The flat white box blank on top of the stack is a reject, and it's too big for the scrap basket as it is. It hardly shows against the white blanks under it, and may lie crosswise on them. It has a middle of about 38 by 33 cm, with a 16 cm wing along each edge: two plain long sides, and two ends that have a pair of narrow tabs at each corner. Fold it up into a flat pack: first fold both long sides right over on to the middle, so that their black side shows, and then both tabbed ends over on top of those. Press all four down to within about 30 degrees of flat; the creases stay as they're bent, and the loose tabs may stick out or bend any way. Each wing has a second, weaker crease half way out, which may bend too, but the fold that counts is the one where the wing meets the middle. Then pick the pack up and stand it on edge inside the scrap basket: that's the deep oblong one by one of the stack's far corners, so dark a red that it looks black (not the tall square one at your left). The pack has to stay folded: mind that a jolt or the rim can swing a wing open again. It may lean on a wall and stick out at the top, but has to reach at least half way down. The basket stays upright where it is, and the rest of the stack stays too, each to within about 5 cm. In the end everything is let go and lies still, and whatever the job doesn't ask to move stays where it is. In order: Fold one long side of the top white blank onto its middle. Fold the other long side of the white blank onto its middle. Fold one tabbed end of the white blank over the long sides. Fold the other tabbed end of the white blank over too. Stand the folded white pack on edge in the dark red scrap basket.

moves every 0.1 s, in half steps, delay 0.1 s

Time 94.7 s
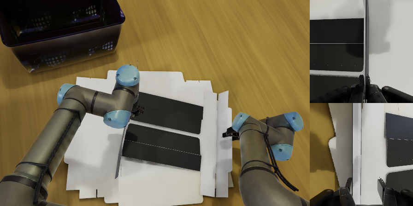C562 R628759343454588507412453512046 L511742354507600499401507514003

R494516499498500500480
R496516499500500500480
R498516500500500500480
R496514497500500502495
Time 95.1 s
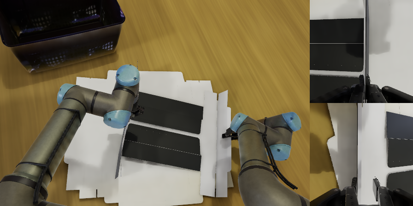C562 R627761343454588507412453511026 L511742354507600499401507514003

R498514498
R498512498
R498512498
R498512498
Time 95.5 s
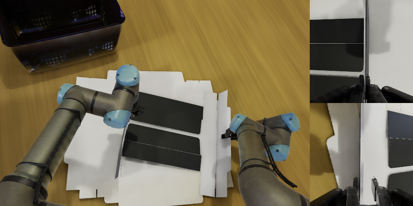C562 R627762343453588507413453512026 L511742354507600499401507514003

R498512498
R498510498
R498510498
R498510500
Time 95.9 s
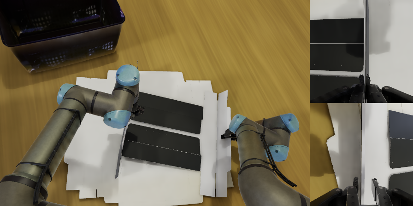C562 R627763343453588507413453512026 L511742354507600499401507514003

R498510500
R496508499498500500486
R494508497498500500486
R494510497498500500487
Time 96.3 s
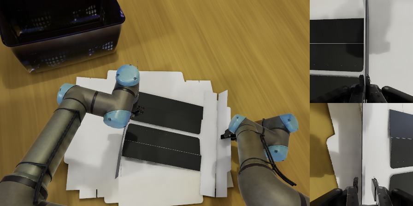C562 R627764343454588507412453512020 L511742354507600499401507514003

R496510497500500500487
R496508499500500500488
R496508499500500500487
R496506499
